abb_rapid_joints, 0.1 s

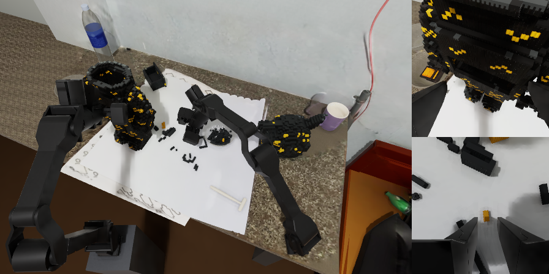R joints 35 147 132 -52 -14 -41, 454 59 42, 17 41 -90, 97 -21 9, 20. L joints 1 70 73 -43 0 1, 355 316 290, 77 1 -64, 1 -100 -1, 86. Camera -133 -1 861, 56 -1 -83, -1 -100 1
T_ROB_R: MoveAbsJ [35.2,147.3,131.7,-51.8,-13.8,-40.8], vmax, fine, tool0;
T_ROB_R: g_MoveTo 20.2;
T_ROB_L: MoveAbsJ [0.9,69.7,73.3,-43.0,-0.1,1.0], vmax, fine, tool0;
T_ROB_L: g_MoveTo 86.0;

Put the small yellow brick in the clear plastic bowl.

T_ROB_R: MoveAbsJ [35.3,148.0,131.7,-51.1,-13.7,-41.0], vmax, fine, tool0;
T_ROB_R: g_MoveTo 20.3;
